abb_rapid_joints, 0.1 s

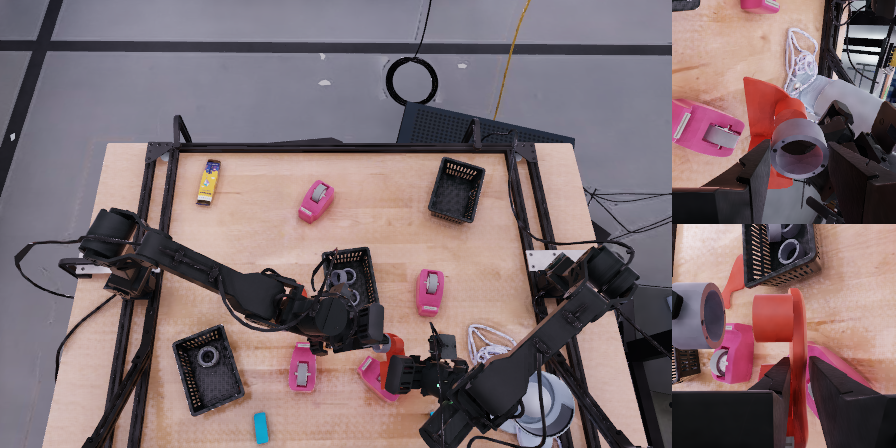R joints 42 113 88 -56 41 133, -183 -89 126, 42 53 -74, 5 -82 -57, 9. L joints -18 105 74 -4 -7 -102, -151 -38 172, -14 -81 -57, 2 -58 81, 34. Camera -302 61 1060, 40 -3 -92, -1 -100 3
T_ROB_R: MoveAbsJ [41.7,112.6,88.0,-56.1,40.9,133.2], vmax, fine, tool0;
T_ROB_R: g_MoveTo 9.4;
T_ROB_L: MoveAbsJ [-18.4,104.8,73.8,-4.1,-7.5,-102.3], vmax, fine, tool0;
T_ROB_L: g_MoveTo 34.4;

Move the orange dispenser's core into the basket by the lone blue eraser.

T_ROB_R: g_MoveTo 0.0;
T_ROB_L: MoveAbsJ [-18.4,103.6,76.2,-7.6,-7.4,-102.5], vmax, fine, tool0;
T_ROB_L: g_MoveTo 0.0;
